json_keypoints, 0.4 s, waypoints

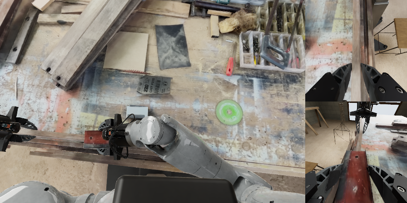R 176 208 88, -5 80 -60, 100 7 1, 63. L 190 470 64, -2 -38 -93, -100 6 0, 21. Camera 101 22 824, 29 1 -96, 4 -100 0
{"right": {"points": [181.7, 112.2, 159.4, 134.6, 205.7, 87.6, 217.0, 211.1, 88.1]}, "left": {"points": [192.6, 515.4, 174.8, 170.0, 471.6, 63.5, 210.6, 469.1, 63.7]}}

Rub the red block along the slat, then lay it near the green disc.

{"right": {"points": [179.3, 85.4, 157.9, 140.7, 179.2, 85.8, 206.7, 183.1, 85.9]}, "left": {"points": [192.9, 516.3, 174.5, 177.6, 471.1, 63.6, 202.9, 469.5, 63.7]}}
